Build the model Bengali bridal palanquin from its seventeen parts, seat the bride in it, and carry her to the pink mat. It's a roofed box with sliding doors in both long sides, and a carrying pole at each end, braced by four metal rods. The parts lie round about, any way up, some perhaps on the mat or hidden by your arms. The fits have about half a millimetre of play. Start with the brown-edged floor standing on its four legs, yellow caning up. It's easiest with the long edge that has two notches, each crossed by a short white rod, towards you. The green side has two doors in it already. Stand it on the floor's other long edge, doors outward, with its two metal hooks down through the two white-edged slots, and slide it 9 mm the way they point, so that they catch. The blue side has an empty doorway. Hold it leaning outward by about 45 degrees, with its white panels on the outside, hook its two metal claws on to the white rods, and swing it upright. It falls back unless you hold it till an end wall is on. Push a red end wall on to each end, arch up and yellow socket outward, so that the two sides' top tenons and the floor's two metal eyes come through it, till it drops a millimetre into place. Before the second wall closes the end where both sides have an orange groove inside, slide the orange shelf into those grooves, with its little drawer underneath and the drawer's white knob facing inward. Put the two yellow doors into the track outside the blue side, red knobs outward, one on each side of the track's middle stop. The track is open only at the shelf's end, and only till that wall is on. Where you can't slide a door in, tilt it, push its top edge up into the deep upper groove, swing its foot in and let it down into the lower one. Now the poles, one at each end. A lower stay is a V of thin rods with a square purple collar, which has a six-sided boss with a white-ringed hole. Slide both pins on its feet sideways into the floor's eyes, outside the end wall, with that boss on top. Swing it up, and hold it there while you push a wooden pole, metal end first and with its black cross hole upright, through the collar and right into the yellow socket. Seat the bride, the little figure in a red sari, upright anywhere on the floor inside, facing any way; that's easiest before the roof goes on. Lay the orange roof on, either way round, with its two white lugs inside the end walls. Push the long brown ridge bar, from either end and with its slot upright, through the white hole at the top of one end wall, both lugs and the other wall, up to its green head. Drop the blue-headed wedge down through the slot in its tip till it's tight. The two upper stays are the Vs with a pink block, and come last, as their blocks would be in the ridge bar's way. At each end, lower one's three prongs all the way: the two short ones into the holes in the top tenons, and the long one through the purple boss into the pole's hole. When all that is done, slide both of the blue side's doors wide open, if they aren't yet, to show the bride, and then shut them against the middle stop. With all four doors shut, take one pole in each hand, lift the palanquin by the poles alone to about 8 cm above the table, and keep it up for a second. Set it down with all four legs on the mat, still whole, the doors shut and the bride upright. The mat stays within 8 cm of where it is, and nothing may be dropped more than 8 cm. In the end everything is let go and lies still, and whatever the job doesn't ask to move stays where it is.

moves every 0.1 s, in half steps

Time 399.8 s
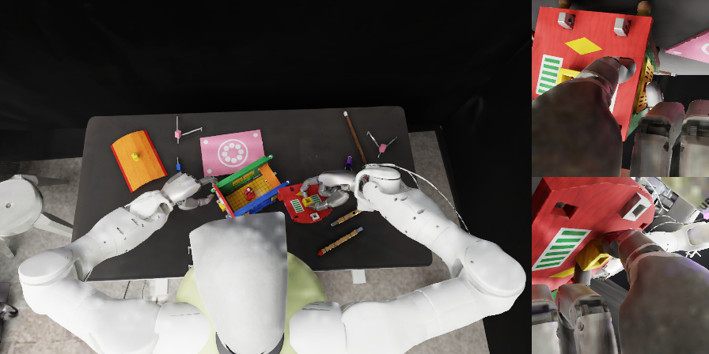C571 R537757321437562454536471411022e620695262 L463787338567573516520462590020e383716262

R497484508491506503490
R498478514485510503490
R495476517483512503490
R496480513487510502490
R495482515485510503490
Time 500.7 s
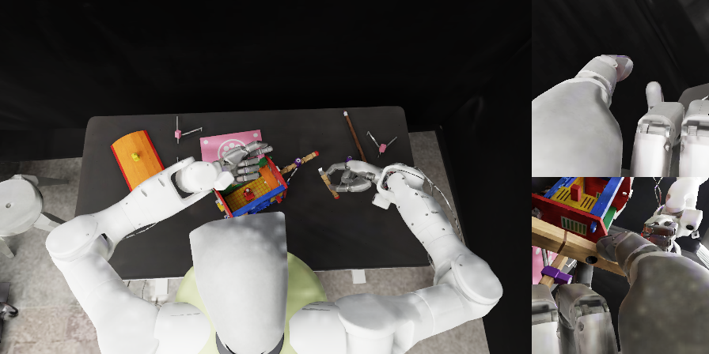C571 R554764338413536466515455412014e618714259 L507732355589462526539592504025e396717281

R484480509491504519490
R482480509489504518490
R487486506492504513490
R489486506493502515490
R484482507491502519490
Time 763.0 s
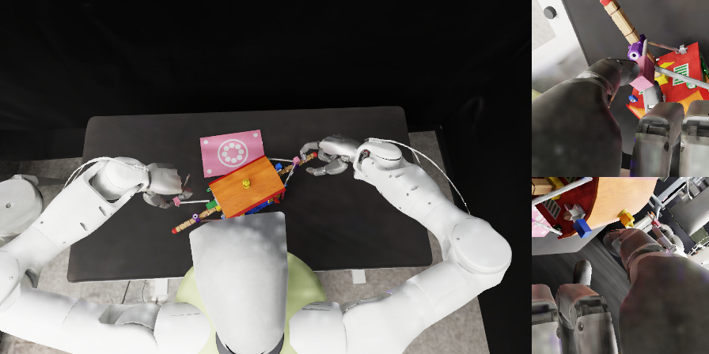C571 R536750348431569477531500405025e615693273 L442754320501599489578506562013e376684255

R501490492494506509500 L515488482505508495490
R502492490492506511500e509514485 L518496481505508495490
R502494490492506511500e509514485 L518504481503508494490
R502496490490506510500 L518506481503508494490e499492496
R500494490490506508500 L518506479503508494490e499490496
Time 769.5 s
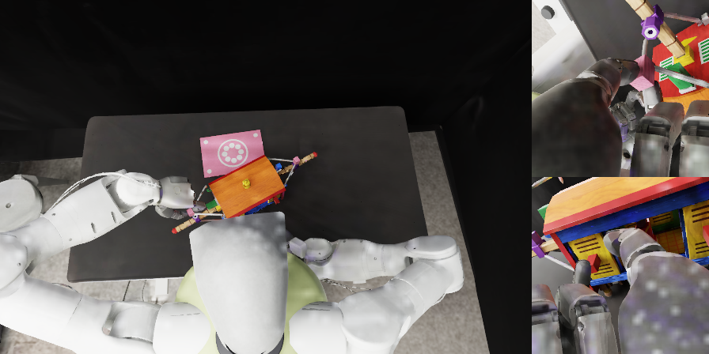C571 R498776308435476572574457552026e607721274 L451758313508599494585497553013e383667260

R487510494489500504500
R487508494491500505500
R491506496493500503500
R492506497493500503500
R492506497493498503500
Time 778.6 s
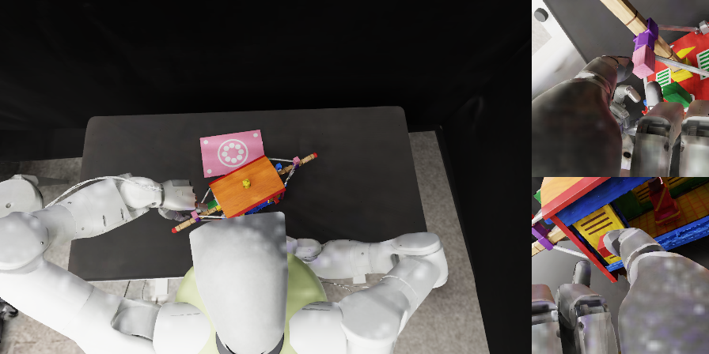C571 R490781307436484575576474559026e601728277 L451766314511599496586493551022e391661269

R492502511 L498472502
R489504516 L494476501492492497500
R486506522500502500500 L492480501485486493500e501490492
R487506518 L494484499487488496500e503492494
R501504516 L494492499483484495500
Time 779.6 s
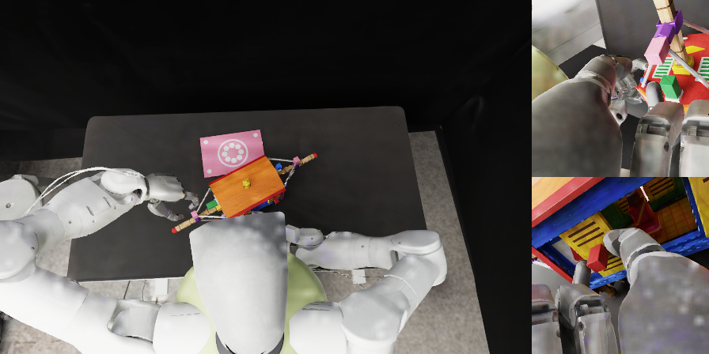C571 R493783316437484576577474558026e601727278 L448760314530591471564504577026e387663265

R524500514 L491502496475474490505
R522500512 L491502496473474489500e478530484
R516500511 L491502496473476489500e475532481
R513500508 L490500498475476490500
R508500503 L490500498475474490500
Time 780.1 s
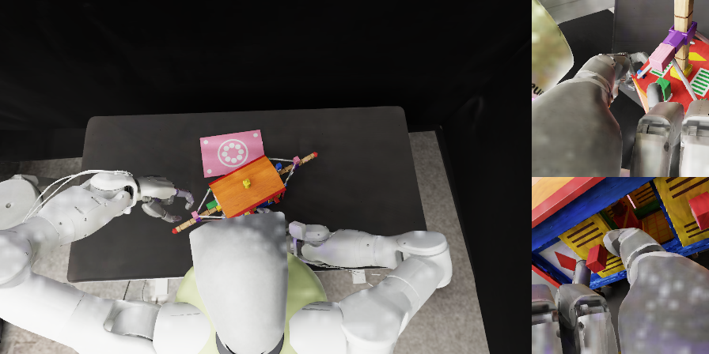C571 R497783318437484576577475559026e603725277 L446760313545580460547517587029e383669262

R504500503 L491502496473474489500
L491504496473476489500e478534476
L491506496475476490500e477540471
L491506496475474490500
L490506498475474490500
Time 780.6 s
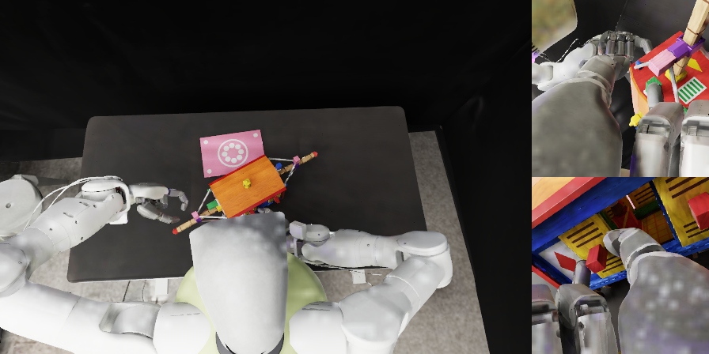C571 R497783318437484576577474559026e603725277 L443761312564563456527536589029e378676257

L490508498475474490500
L491510496473474489500e484532475
L491510496473474489500e485536471
L489510496475474490500
L491512496475476490500
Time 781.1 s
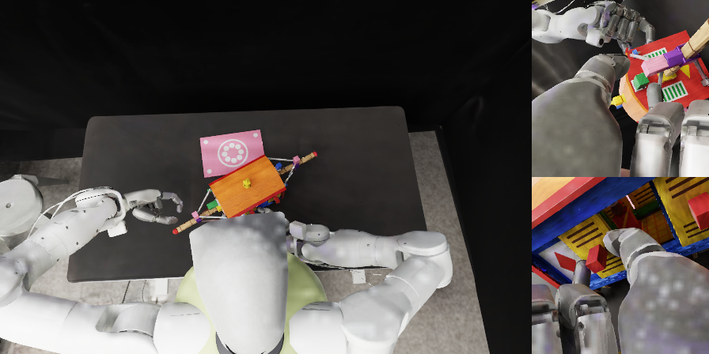C571 R497783318437484576577474559026e603725277 L440763312580545460510555583029e375683251

L491512496473476489500
L491514496473474489500
L490514498475474490500e493522481
L491516496475476490500e493520481
L491516496473474489500
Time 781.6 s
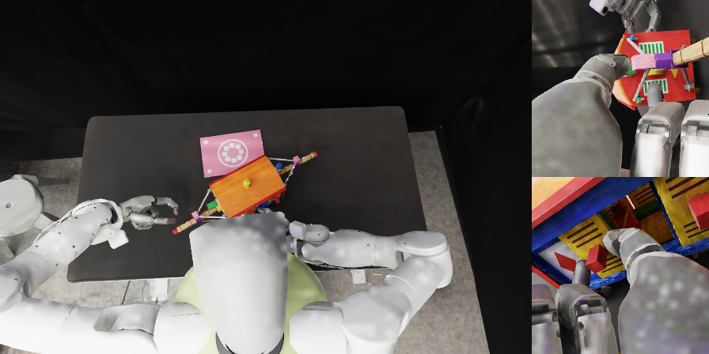C571 R497783318437484576577474559026e603725277 L438767311592529472498573568029e374687248

L491518496473474489500
L491518496475476490500
L491520496475476490500
L491520496473474489500
L491520496473474489500
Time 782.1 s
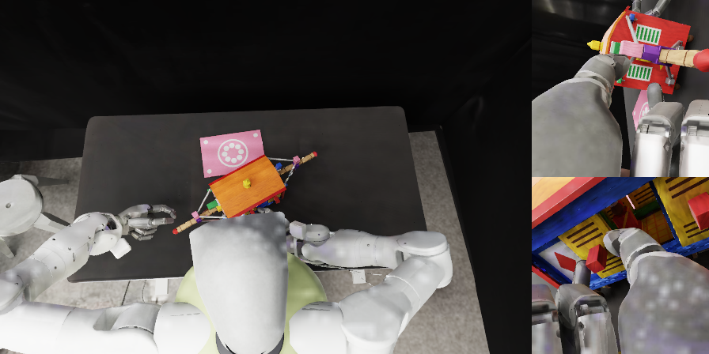C571 R497783318437484576577474559026e603725277 L435772311599514490492588547029e373689245

L491520496477476490500
L494514497487486494500
L496512497487488496500
L494512499483484493500
L494512497483484493500
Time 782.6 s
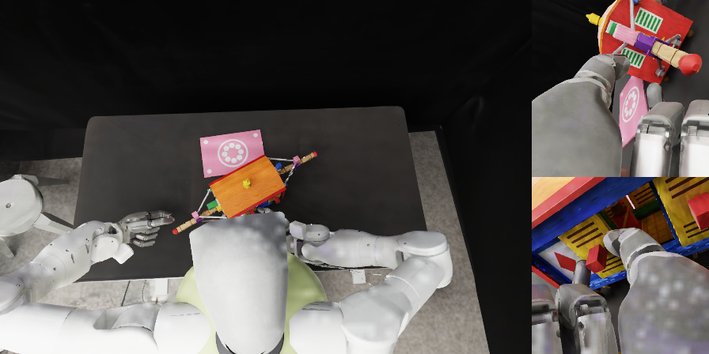C571 R497783318437484576577474559026e603725277 L434775311600507504492595532029e373690245

L494512497485486495500
L494512499487486494500
L494512499487486494500
L496510499489488496500
L496508497491490496500
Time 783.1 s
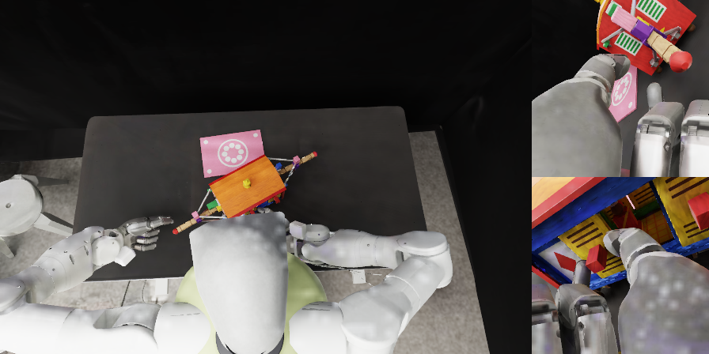C571 R497783318437484576577474559026e603725277 L432778310599503516494598519029e373691244

L496508497491490496500
L496508499491490496500
L498508500491492496500
Re501506492 L498508498492492497500
Re501508492 L496506499492492497500
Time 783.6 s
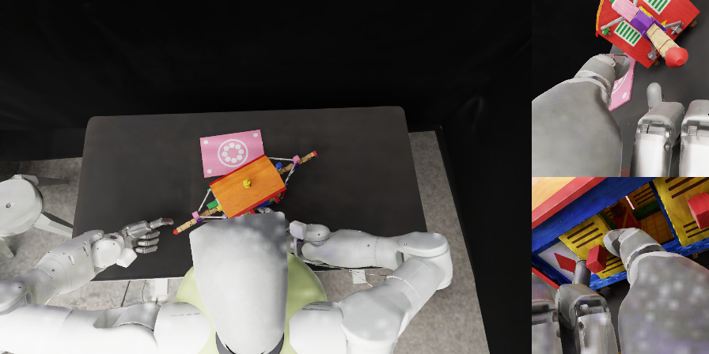C571 R498783319437484576577474558026e603725277 L432780310597502523496599512029e373691244

L496506499492492497500
L496506499492492497500
L498508498491492496500
L498508498490492498500
L498506500492494499500
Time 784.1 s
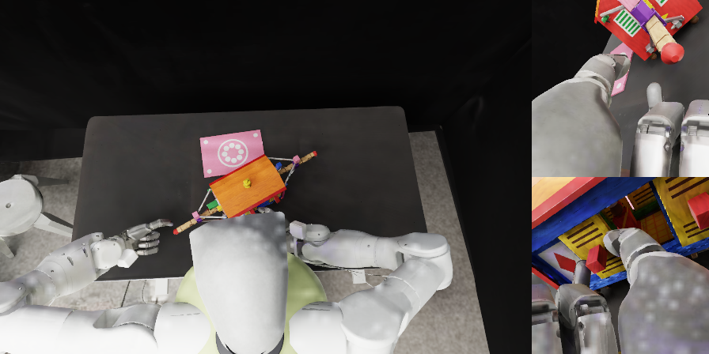C571 R498783319437484576577474558026e604725276 L431782310595501531498600503029e373692243

L496506499492492497500
L496506499494494497500
L498502500
L500500500
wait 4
R506500489
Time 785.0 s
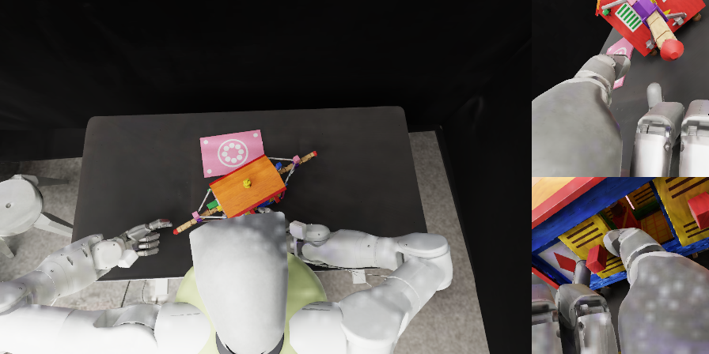C571 R498783318437484576577474558026e604725276 L430782310594500534500600500029e373692243

R512500480
R512500476
R510500479
R515502495496500497500
R523502506493500495500
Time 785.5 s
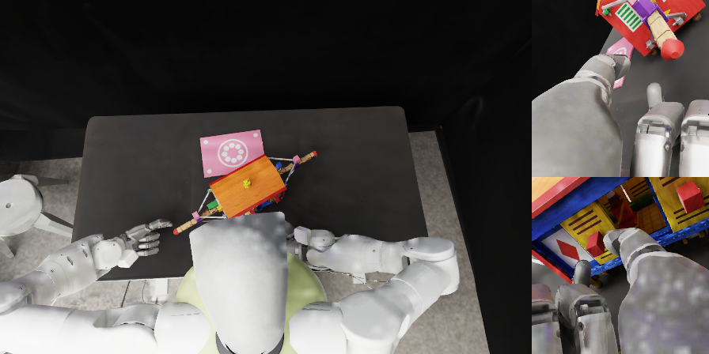C571 R502783315437487576577474559026e607723273 L430782310594500534500600500029e373692243

R527502509491498494500
R525502508491498492500
R525502508491498492500
R519500507493500495500
R517500509493500495500
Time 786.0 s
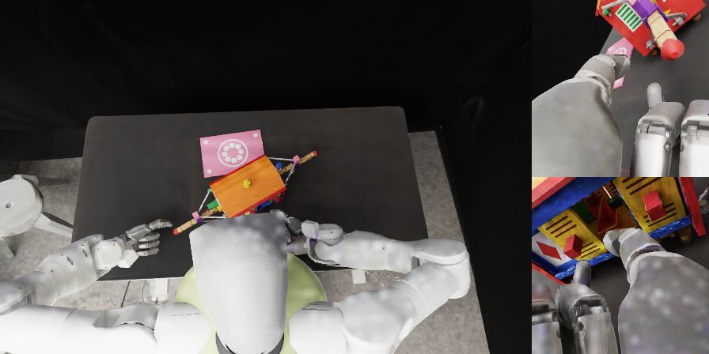C571 R508784317436497576574474562026e610718272 L430782310594500534500600500029e373692243

R520502512491498494500
R524502512491498494500
R524502512491500492500
R524502514491500492500
R520500512493500495500
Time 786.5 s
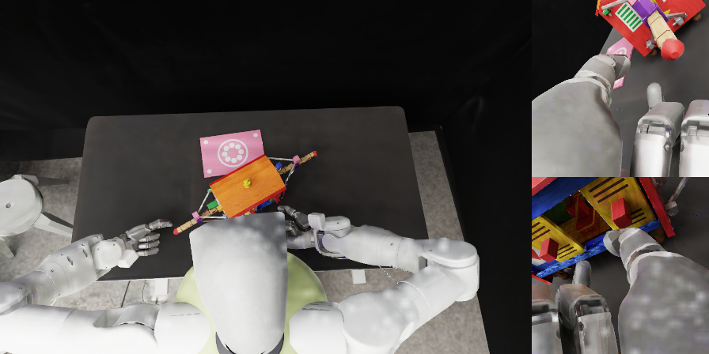C571 R514785320435507576572474564026e613714270 L430782310594500534500600500029e373692243

R518500515493498495500
R517502519491498492500
R519502522491500492500
R519502520491500492500
R510500512494498497500
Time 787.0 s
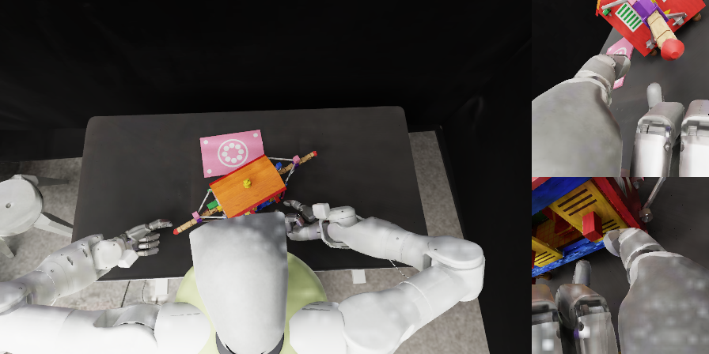C571 R519785325435517574570475567026e613712271 L430782310594500534500600500029e373692243

R496498513
R487500518
R487500518
R485498505
R482498497e496512499
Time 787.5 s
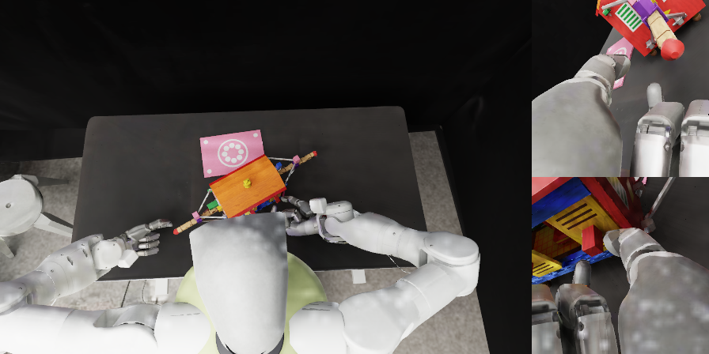C571 R516785328435518574570475567026e612713273 L430782310594500534500600500029e373692243

R482498497e496512497
R485500493
R485500491
R487498492
R489498494
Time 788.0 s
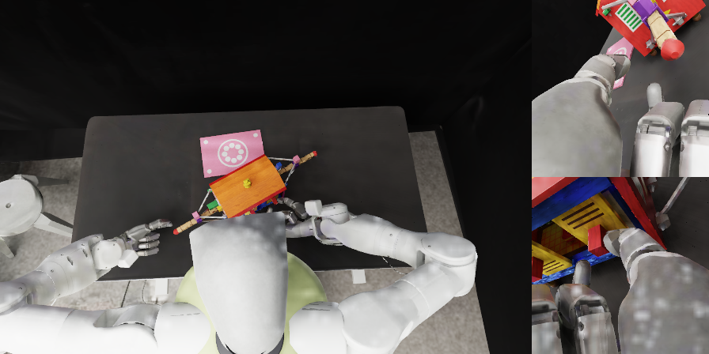C571 R513785327435518574569475567026e611715273 L430782310594500534500600500029e373692243

R491500494
R491500494
R491498494
R491498496
R491500496
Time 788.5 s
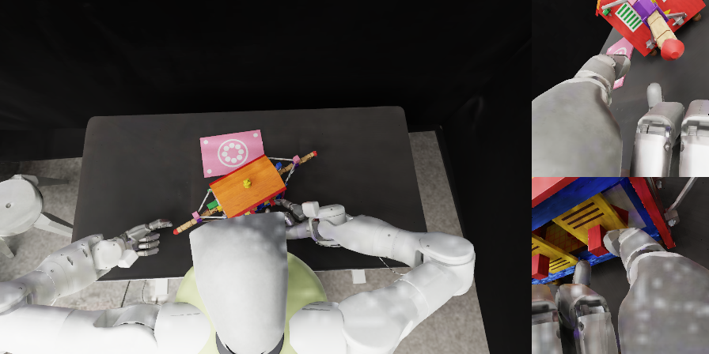C571 R511785325435518574569475567026e611715273 L430782310594500534500600500029e373692243

R492498497
R494498497
R494500497
R492500497
R493498495
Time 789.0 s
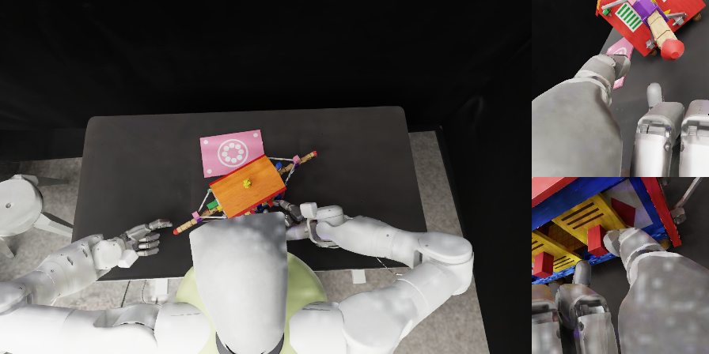C571 R510785324435518574569475568026e610716274 L430782310594500534500600500029e373692243

R493498495
R492500497
R492500497
R493498495
R494498497
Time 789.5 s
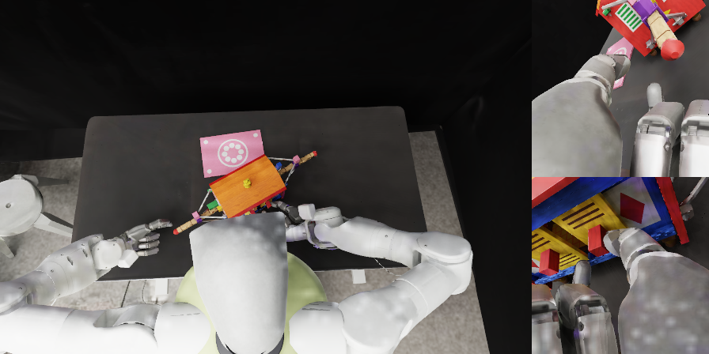C571 R508785323435518574569475568026e610716274 L430782310594500534500600500029e373692243

R496500499
hold
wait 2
R496498497
R494498497
R494500497
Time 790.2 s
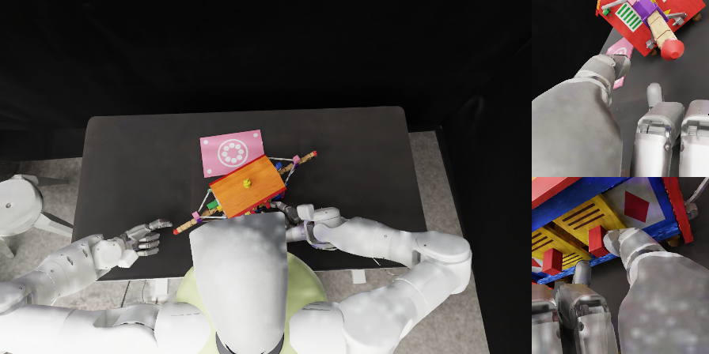C571 R507785323435518574569475567026e610716274 L430782310594500534500600500029e373692243

R494500497
R494500497
R494500497
R494500497
R495498495
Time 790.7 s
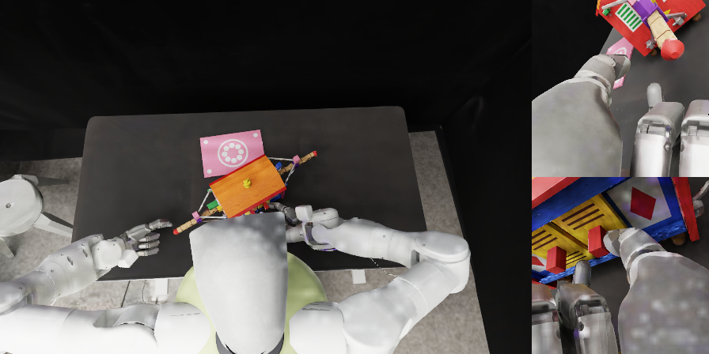C571 R506785322435518574569475567026e609717275 L430782310594500534500600500029e373692243

R494498497
R498500500
hold
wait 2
R508500491
R517500483
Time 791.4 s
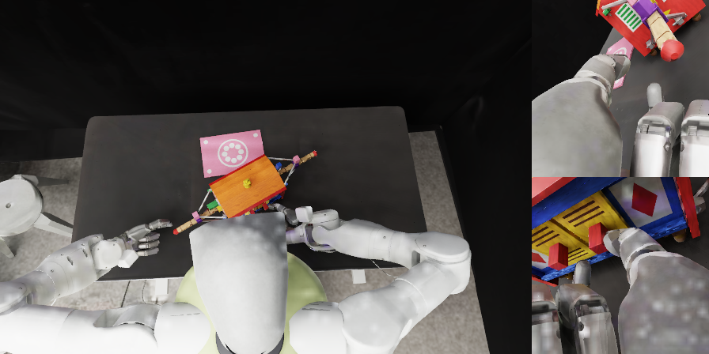C571 R507785321435517574569475568026e610717274 L430782310594500534500600500029e373692243

R522500481
R521500483
R523500496507498495500
R525498510514496490500
R526498515516496491500
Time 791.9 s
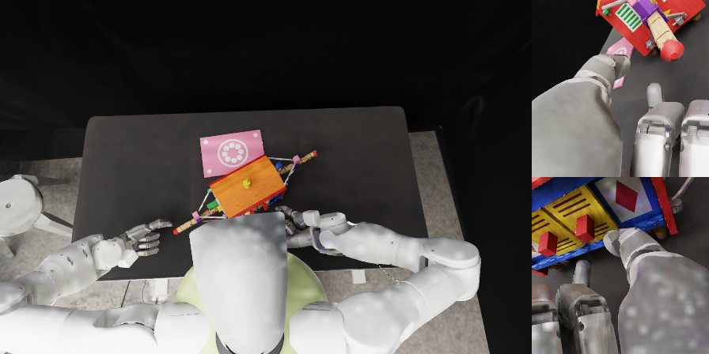C571 R513785320434515573567468567026e613714271 L430782310594500534500600500029e373692243

R522498512514496492500
R520498516514496492500
R519498522514496490500
R518498524514494490500
R519498522514494490500
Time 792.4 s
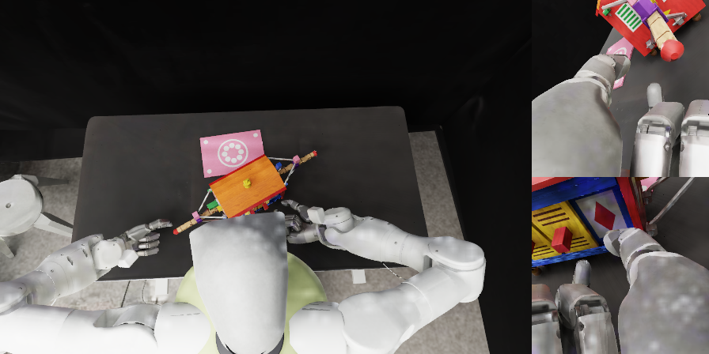C571 R518784325432511572561454565026e614712270 L430782310594500534500600500029e373692243

R510500512509498495500
R510500512509498494500
R515498519514496490500
R520498522514494490500
R520500522514494490500
